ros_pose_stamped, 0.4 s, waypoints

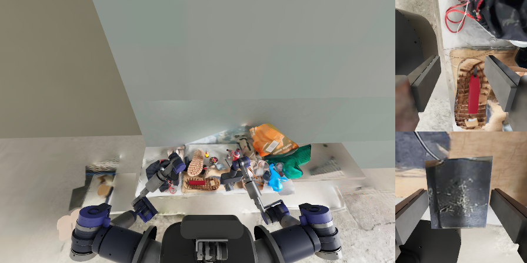R 448 -221 38, -1 -1 -100, 18 -98 1, 64. L 430 167 170, 0 0 -100, 100 -1 0, 44. Camera -108 40 1339, 65 -1 -76, -1 -100 1
right_pose: {position: {x: 0.4485, y: -0.2206, z: 0.0378}, orientation: {x: 0.996, y: 0.089, z: -0.006, w: 0.004}}
right_gripper: {position: 0.0637}
left_pose: {position: {x: 0.4305, y: 0.1669, z: 0.1697}, orientation: {x: 0.712, y: 0.702, z: 0.000, w: 0.002}}
left_gripper: {position: 0.0436}

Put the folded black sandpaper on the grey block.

right_pose: {position: {x: 0.5081, y: -0.2091, z: 0.0760}, orientation: {x: 1.000, y: -0.026, z: -0.003, w: 0.001}}
right_gripper: {position: 0.0225}
left_pose: {position: {x: 0.4307, y: 0.1671, z: 0.1698}, orientation: {x: 0.713, y: 0.701, z: 0.000, w: 0.002}}
left_gripper: {position: 0.0419}
